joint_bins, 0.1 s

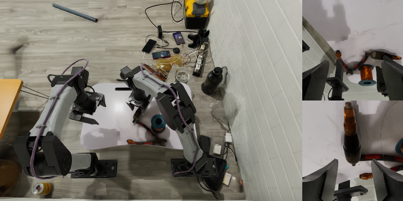R joints 38 122 96 -67 0 67, 279 31 51, -4 -4 -100, -47 -88 5, 56. L joints 1 81 67 -76 0 -74, 221 199 144, 0 1 -100, 97 -26 -1, 87. Camera -82 -45 864, 45 1 -89, -1 -100 -2

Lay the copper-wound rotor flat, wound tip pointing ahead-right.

128 129 129 127 129 128 163 128 128 128 128 128 128 254
